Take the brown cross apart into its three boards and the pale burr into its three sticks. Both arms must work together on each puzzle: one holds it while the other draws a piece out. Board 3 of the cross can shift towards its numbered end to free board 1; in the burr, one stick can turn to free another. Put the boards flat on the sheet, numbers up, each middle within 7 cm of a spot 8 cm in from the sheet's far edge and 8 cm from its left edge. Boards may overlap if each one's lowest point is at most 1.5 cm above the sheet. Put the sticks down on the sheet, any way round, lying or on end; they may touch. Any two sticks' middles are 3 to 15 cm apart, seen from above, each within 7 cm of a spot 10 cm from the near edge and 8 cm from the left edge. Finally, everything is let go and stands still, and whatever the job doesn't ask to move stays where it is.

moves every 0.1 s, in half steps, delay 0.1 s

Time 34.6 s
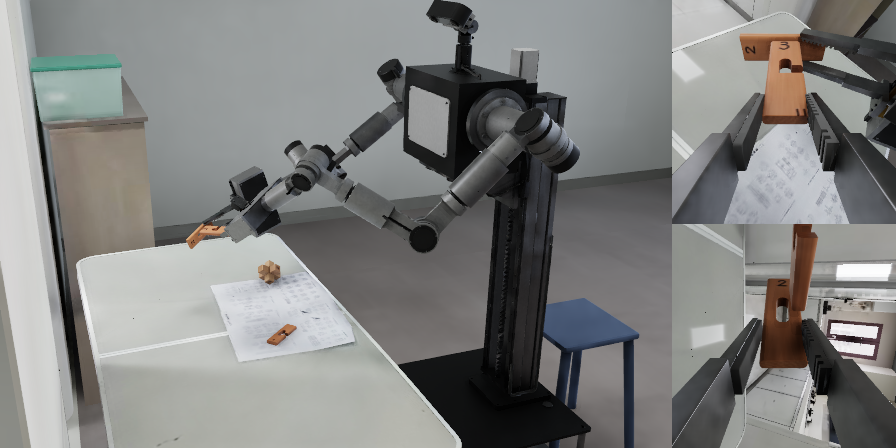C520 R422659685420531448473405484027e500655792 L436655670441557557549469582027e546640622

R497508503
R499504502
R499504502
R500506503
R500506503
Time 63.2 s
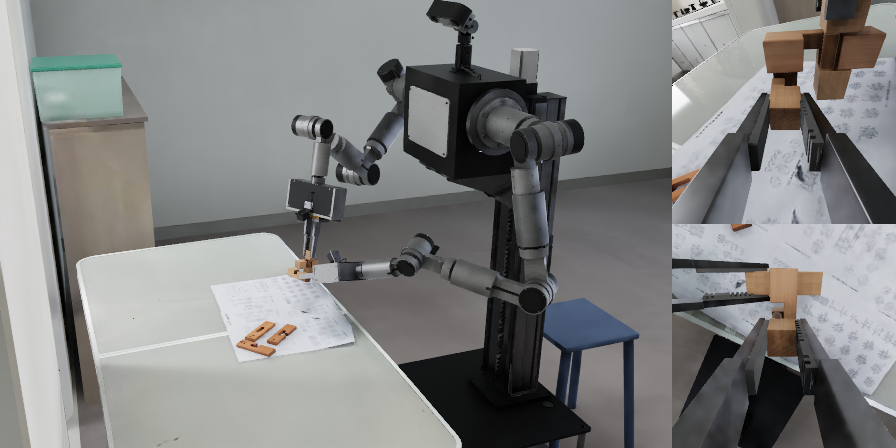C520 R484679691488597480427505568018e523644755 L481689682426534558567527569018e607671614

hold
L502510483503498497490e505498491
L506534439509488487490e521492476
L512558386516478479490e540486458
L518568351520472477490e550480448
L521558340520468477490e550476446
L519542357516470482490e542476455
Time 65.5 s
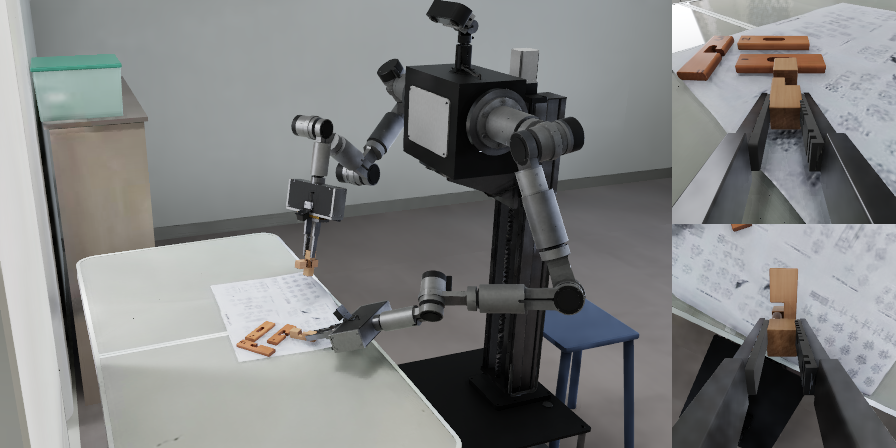C520 R484679691488597480427505568018e523644755 L486708640419540543547499588018e618664599

L500504500
hold
hold
hold
L500500500500500500540
L500500500500500500540
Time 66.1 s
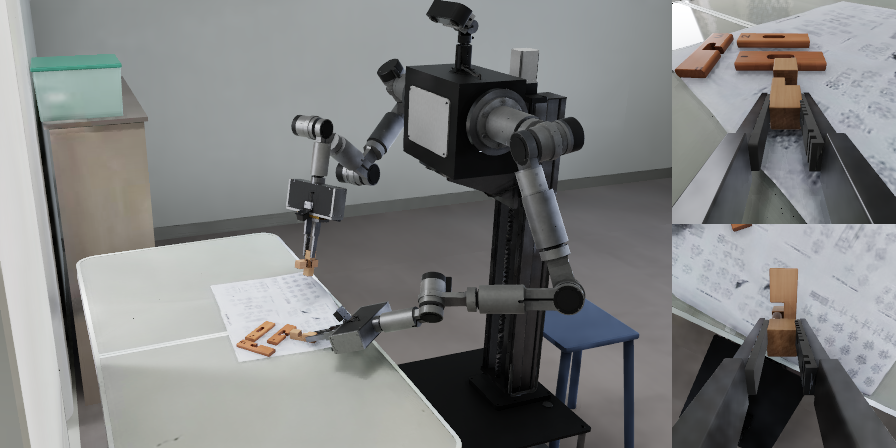C520 R484679691488597480427505568018e523644755 L486709640419540543547499588021e618664599

L501500498500500500540
L501500498500500500540
L500500500500500500532
L500500500500500500519
L500500500500500500506
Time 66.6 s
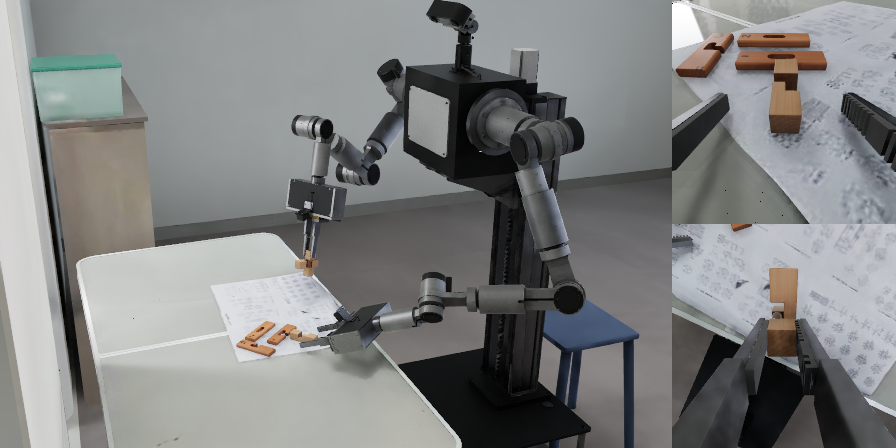C520 R484679691488597480427505568018e523644755 L486709640419540543547499588079e618664599

hold
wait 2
L500492500
L500484500
L500480500
L500480500
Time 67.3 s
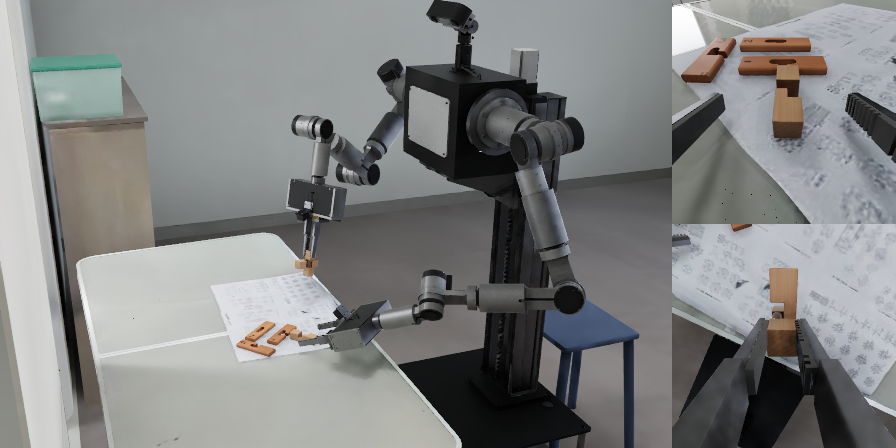C520 R484679691488597480427505568018e523644755 L485707640419540543547500588082e618664599

L500480500
L500480500
L500488500
hold
hold
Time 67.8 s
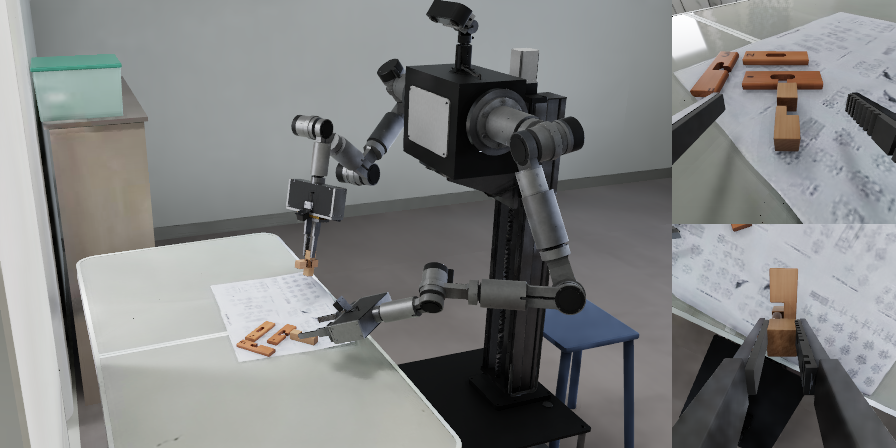C520 R484679691488597480427505568018e523644755 L485703640419540543547500588082e619665601

hold
L500498518498502499500e498506511
L504488565494512500500e491516529
L509474617492524503500e483522546
L514456645489528506500e474528560
L513440647486526509500e471528570
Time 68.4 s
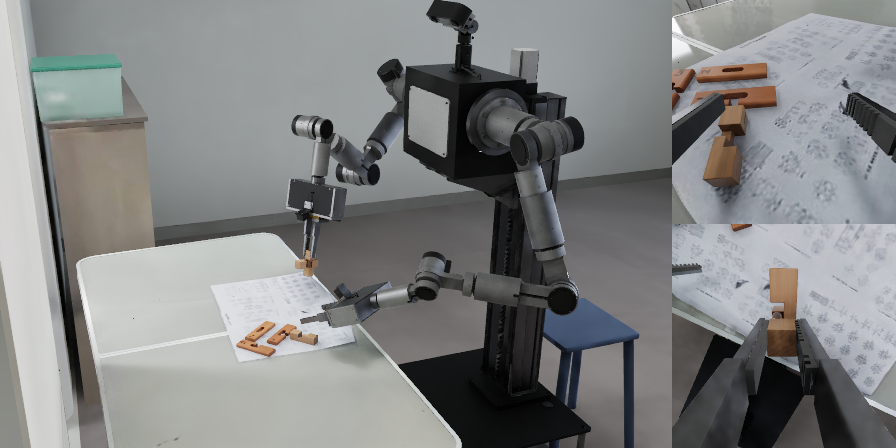C520 R484679691488597480427505568018e523644755 L487699657424542550557504582082e617668608

L507428629484522512500e465524573
L502424600484516512500e466518569
L499432568488508511500e471512557
L497454537495504506500e482506535
L498482514e492502515
